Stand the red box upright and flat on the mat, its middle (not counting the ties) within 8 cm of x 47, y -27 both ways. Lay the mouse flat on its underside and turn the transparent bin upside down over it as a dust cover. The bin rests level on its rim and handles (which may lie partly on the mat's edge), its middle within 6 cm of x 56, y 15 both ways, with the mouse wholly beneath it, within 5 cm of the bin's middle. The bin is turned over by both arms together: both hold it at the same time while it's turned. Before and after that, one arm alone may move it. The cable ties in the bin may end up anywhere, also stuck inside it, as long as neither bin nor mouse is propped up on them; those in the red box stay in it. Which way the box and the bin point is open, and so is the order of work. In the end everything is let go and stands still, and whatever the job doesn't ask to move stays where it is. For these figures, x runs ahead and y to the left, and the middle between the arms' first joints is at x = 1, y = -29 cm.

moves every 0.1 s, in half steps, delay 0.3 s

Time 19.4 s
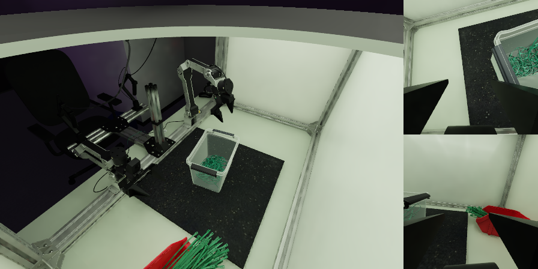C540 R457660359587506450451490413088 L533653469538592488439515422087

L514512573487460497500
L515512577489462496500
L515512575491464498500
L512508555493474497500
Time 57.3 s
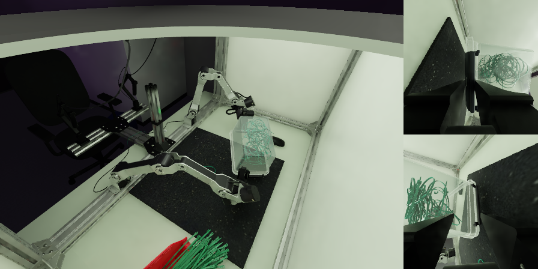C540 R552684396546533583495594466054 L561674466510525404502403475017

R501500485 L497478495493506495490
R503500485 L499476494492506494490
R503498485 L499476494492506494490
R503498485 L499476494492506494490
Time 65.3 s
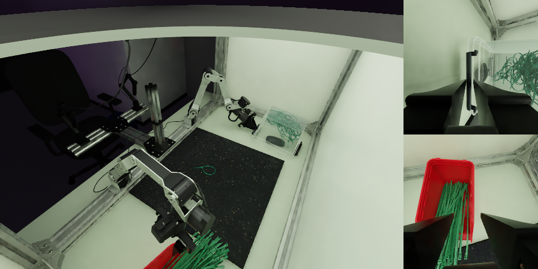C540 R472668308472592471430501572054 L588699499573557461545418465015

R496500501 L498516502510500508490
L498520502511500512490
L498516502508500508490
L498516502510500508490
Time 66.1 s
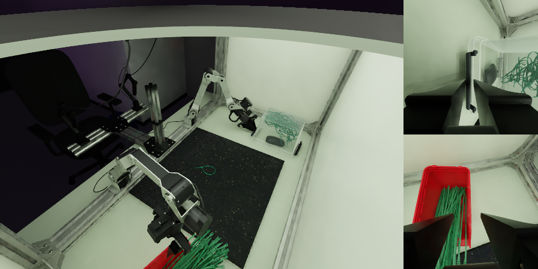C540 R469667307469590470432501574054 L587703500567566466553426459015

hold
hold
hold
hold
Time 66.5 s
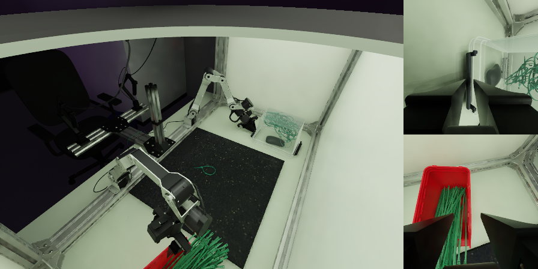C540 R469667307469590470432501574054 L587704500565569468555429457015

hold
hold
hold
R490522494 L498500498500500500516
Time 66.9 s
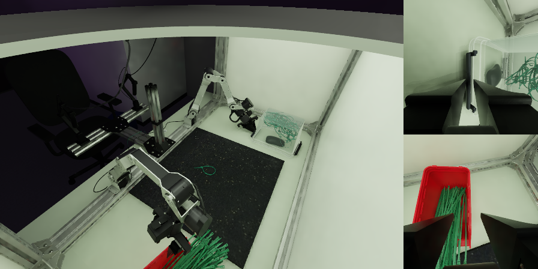C540 R469667307469590470432501574054 L587704500565570469556429457015

R483544489 L496496501500500500516
R473558488 L490488502498500500513
R471560488503498503500 L485480507
R471558490 L471460515
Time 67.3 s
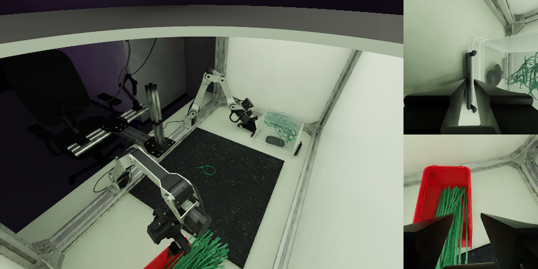C540 R469669306470590469433503574054 L587704500565570469555429456023

R473556490 L462444521
R483534496502498502460 L461428525497498495520
R490514500502498502460 L463422525497498495520
R498500500500498500460 L466426522497498495512
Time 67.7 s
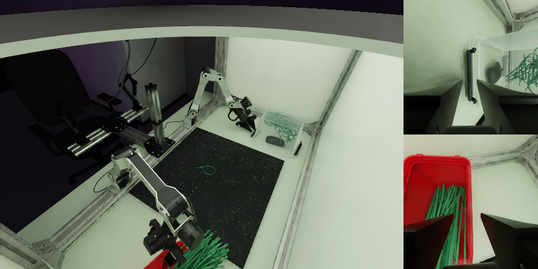C540 R465681303469590470432502574054 L583701501563572469556431455030

R500498500500498500478 L481444517497498495500
R502500502500498500493 L484454512497498495500
R502500502500498500493 L484460512
R500500502500498500493 L484460512
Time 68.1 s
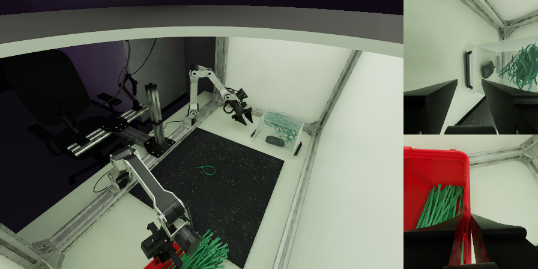C540 R463684303469590470432501574008 L576690505563571469556431455050

L488466511
L492470508
L494474508
L494476508
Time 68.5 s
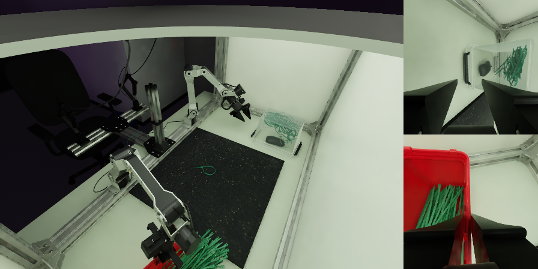C540 R463684303469590470432501574008 L572684506563571469556430455050

L495476507
L495476507
L495478507
L499482504
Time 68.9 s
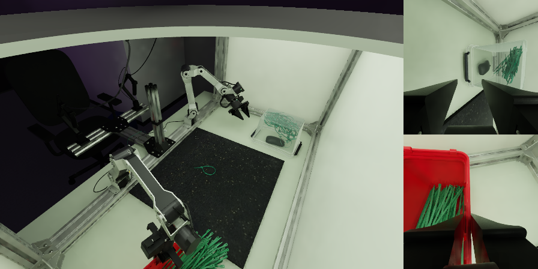C540 R463684303469590470432501573008 L570682507563571469556431455050

L501488504
L502492502
L502492502
L502492502
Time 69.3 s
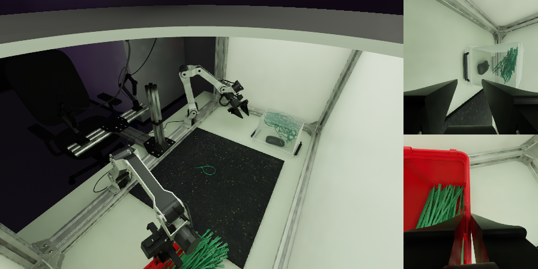C540 R463684303469590470432501573008 L569680508563571469556430455050

L502492502
L502492502
L502492502
L501494504
L500496502
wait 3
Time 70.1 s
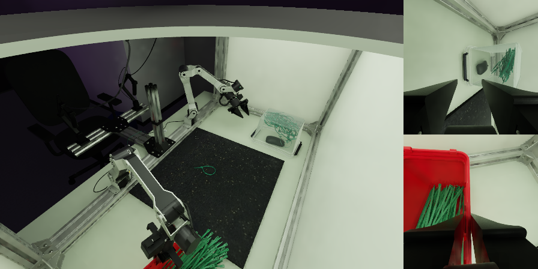C540 R463684303469590470432501573008 L569679508564570469555430455050

R511464512500494500493
R520428524500488500493
R534406533497480497493
R553396533492478490493
R560420540491474488492
R560448548492470490492
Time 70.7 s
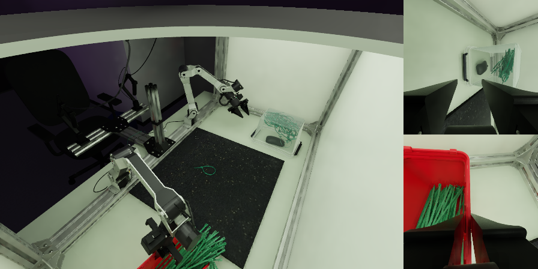C540 R462680307466590473429494570008 L569678508564570469555429456050

R554468547494474491492
R551476552494474493492
R553478554494472493492
R553480552494472493492
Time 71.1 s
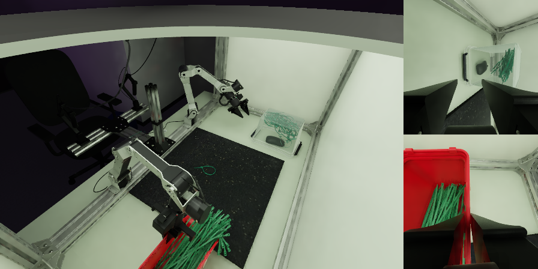C540 R471670315473590467417496556008 L569678508564570469555429456050

R555480553494472491492
R557480555494472491492
R555478553496472491492
R556478555496470491492
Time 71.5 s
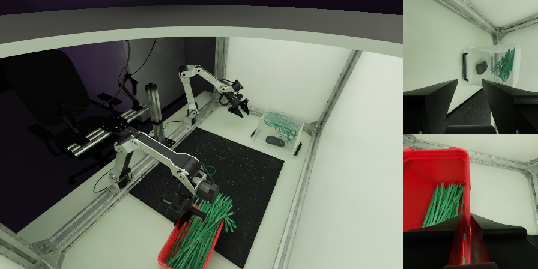C540 R480670326479591463409496540008 L569678508564570469555429456050

R558478557496472491492
R556480555496472491492
R558480557496472491492
R562480556496472491492
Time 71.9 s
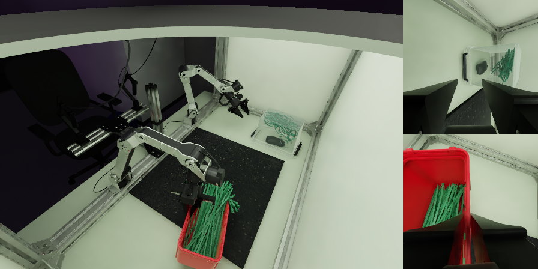C540 R488670337487591460403496522008 L569678508564570469555429456050

R559482554498472490492
R562482556498472490492
R562482558498472490492
R562482556498472490492
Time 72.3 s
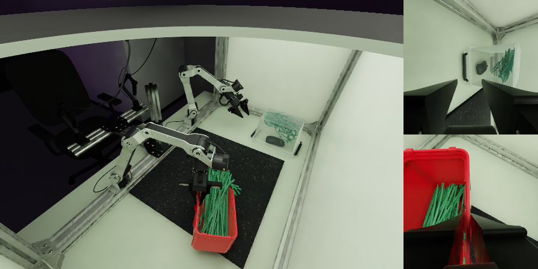C540 R497670348495591458400496503008 L569678508564570469555429456050

R563482560500472490492
R563482560500472490492
R560482558500472490492
R561482562500472490492
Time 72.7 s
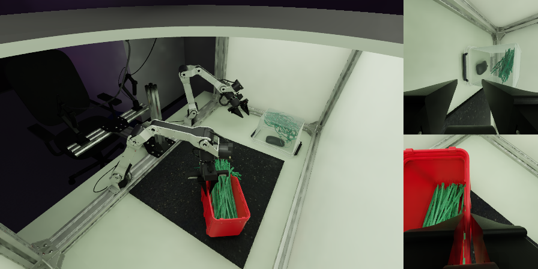C540 R506670359503591458401496484008 L569678508564570469555429456050

R563482562500472490492
R563482560502472489492
R561484562502472489492
R561484562502472491492
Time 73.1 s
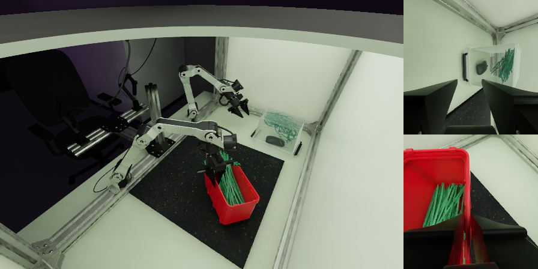C540 R515670369511591459406496465008 L569678508564570469555429456050

R556484555502476491492
R545496543502484489492
R536508531500488490492
R524516517500494492492
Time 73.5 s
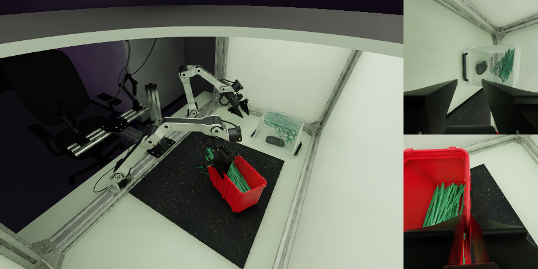C540 R524671380519591463415496448008 L569678508564570469555429456050

R514516507501498494492
R509510502501500494492
R509500502503500493492
R507504503
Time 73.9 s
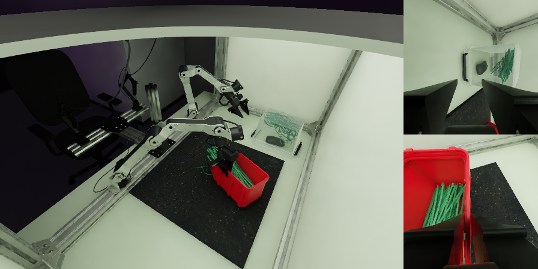C540 R528675386522591465419497442008 L569678508564570469555429456050

R507506503
R507508503
R505510503
R503510503
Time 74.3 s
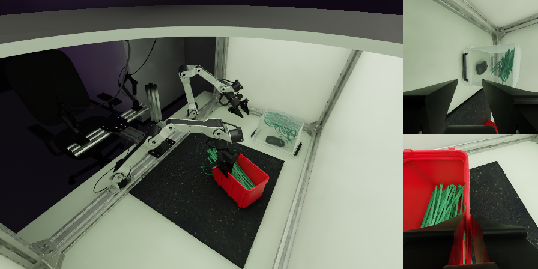C540 R529677385524591465419499442008 L569678508564570469555429456050

R505510503
R505504505500500498533
R505500505500500498533
R503500505502500498525
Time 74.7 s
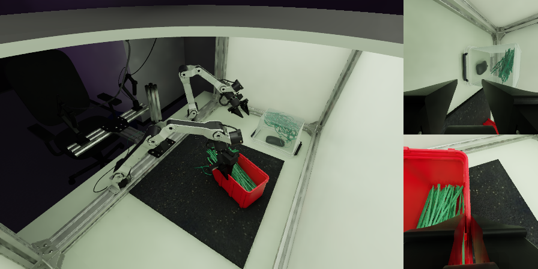C540 R529680385524590465419499442008 L569678508564570469555429456050

R503500503502500498506
hold
hold
hold
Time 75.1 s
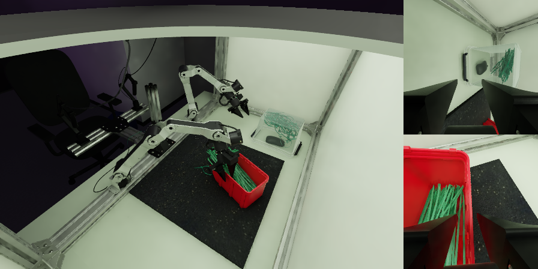C540 R529680385525590465419500442039 L569678508564570469555429456050

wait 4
R491464514
R479430527
R464404539
R453396539499498494500
R432400536
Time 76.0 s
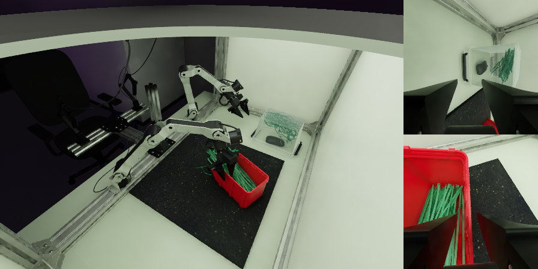C540 R528678387524591465418499442039 L569678508564570469555429456050

R420404535
R443436521
R475468508
R496494499
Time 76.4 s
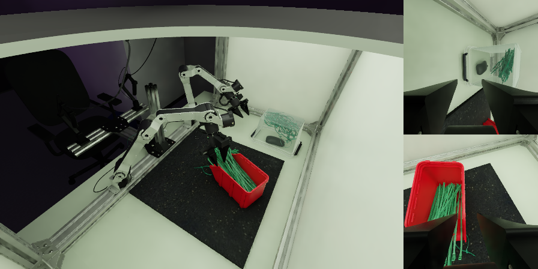C540 R518661394525590465418500442039 L569678508564570469555429456050

R497504497
R499504496
R499504496
R499504496
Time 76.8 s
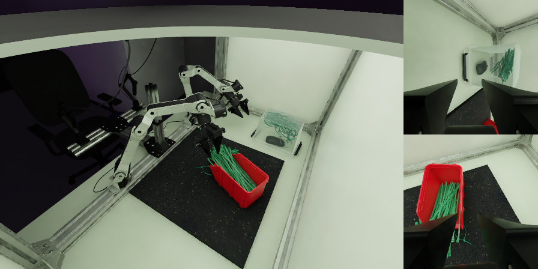C540 R513655397527590466420501441039 L569678508564570469555429456050

R499504496
R499504496
R499504496
R499504496
R499504496
R499504496
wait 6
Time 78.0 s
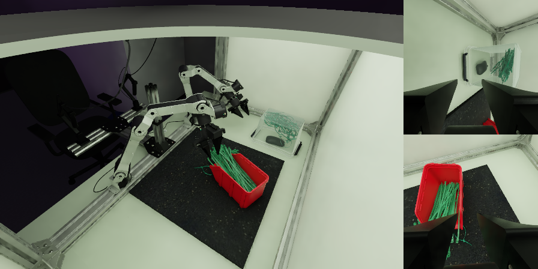C540 R513655397527590465419501441039 L569678508564570469555429456050

hold
hold
hold
hold
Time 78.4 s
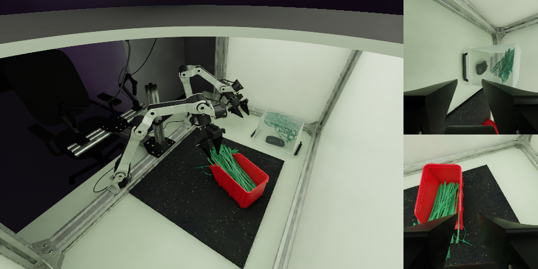C540 R513655397526590465419501441039 L569678508564570469555429456050

hold
hold
hold
hold
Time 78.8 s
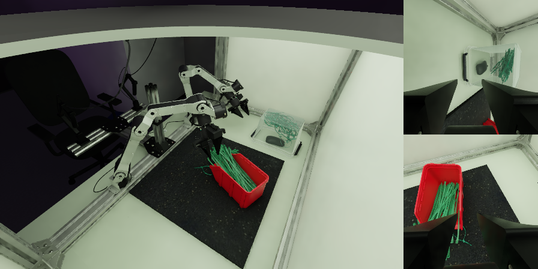C540 R513655397526590465419501441039 L569678508564570469555429456050

done
